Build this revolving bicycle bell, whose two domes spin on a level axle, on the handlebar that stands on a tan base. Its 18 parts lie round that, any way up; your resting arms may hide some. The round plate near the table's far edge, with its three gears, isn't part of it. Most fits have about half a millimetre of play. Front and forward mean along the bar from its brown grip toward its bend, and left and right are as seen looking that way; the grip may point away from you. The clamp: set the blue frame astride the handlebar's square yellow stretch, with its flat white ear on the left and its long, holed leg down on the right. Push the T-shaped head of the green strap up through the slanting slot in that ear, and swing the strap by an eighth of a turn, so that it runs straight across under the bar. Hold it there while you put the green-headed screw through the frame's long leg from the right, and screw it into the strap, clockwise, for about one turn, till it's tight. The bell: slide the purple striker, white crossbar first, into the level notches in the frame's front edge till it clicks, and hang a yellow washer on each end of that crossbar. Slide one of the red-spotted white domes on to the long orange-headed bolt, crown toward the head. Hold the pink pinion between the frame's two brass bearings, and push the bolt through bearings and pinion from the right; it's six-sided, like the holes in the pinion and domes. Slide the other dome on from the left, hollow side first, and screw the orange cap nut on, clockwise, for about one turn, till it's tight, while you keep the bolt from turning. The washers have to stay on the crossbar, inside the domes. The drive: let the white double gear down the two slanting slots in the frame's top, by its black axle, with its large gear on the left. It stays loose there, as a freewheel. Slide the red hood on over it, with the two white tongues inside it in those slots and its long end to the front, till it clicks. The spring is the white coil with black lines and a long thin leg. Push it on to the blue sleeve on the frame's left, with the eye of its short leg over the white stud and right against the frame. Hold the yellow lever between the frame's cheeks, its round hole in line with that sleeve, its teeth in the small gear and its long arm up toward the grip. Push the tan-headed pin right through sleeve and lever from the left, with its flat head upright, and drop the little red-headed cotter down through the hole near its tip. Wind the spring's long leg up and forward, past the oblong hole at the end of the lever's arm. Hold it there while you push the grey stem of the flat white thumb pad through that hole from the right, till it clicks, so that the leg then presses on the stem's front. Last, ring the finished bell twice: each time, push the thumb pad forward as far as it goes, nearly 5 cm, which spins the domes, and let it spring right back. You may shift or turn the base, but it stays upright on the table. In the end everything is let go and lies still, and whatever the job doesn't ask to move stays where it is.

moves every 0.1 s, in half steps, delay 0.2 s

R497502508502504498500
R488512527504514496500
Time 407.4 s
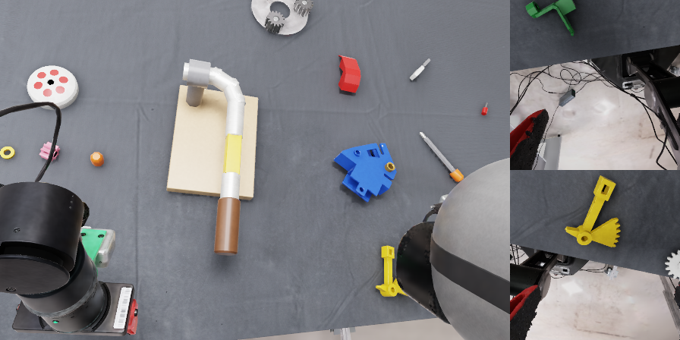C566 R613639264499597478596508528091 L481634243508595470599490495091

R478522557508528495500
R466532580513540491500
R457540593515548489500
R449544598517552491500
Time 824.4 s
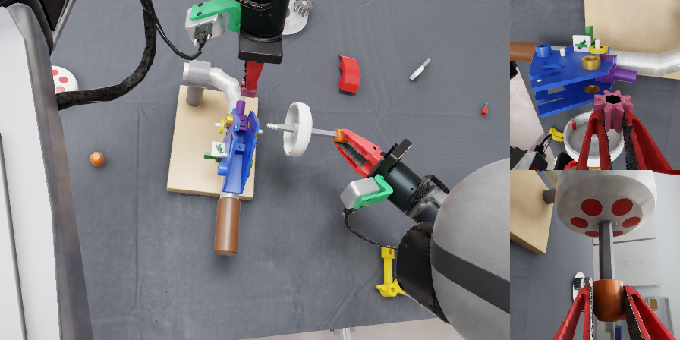C566 R566629315433519571500403526020 L527614323507596471506528596012

R488504501 L500510498
R490502499 L498510498
R494502500 L498510496
R496502502 L498510496
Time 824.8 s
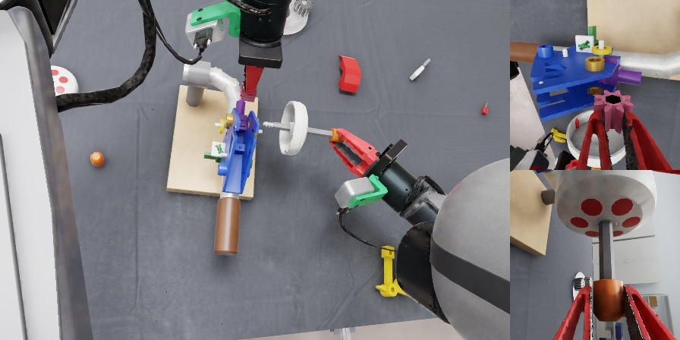C566 R564629315433519572502404526020 L527615322507595470506529595012

L500510500
R496500500 L500510500502498500490
L500510500
L500508500
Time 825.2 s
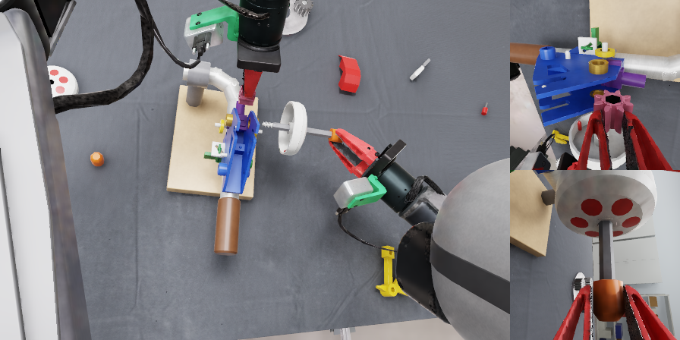C566 R564629315433519572502404526020 L527616321507595470505530595012

L500508502
L500510500
L500510500
L500510500
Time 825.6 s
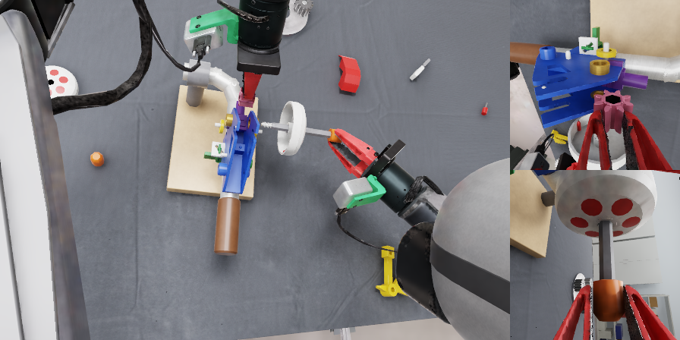C566 R564629315433518572502404526020 L527617321507595470505530595012

L500510500
L500510500
L500510500
L500508502
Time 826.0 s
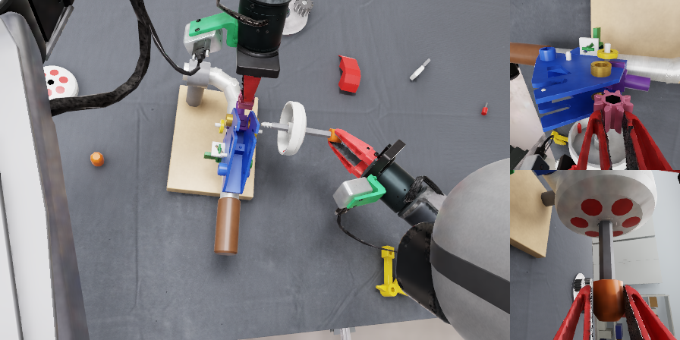C566 R564629315433518572502404526020 L527618320507595470505530595012

L500506502
L500506502
L500506502
L500506504
hold
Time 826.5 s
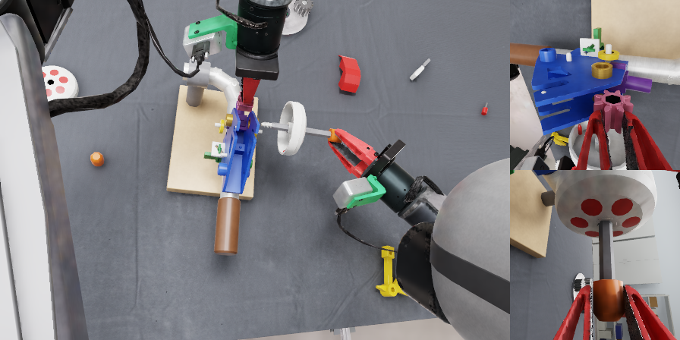C566 R564629315433518572502404526020 L527618320507595470505529595012

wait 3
R498500500 L500502500
R498498498 L502502498
R496496498502498500490
R496496496 L502502498
R496496496 L502502498
R494496496 L502502496502500500490
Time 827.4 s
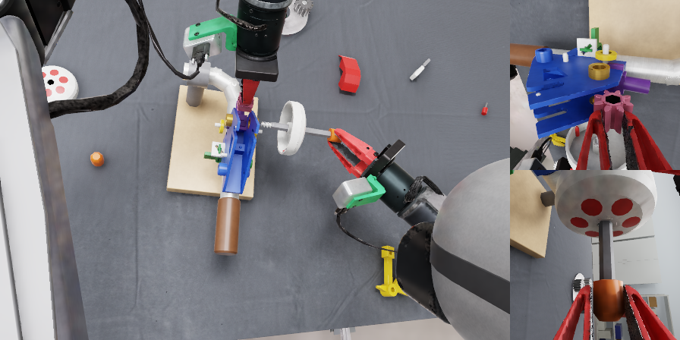C566 R563629315433518572502403526020 L527619320507595471505529596012

R494496496502498502490 L502502496
R496498496
hold
hold
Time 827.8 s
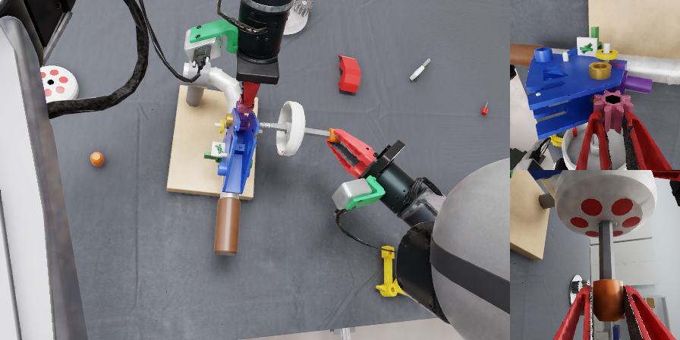C566 R563628314432517572502403524020 L527619320507596472505528596012

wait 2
L500506496
L500510494
L498508494
L498508496
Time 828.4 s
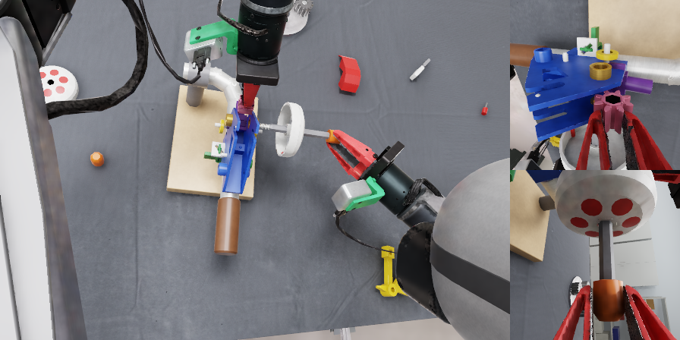C566 R563628314432517571502403524020 L528620319507596472505528596012

L498508496
L500508494
L500508494
L498508496
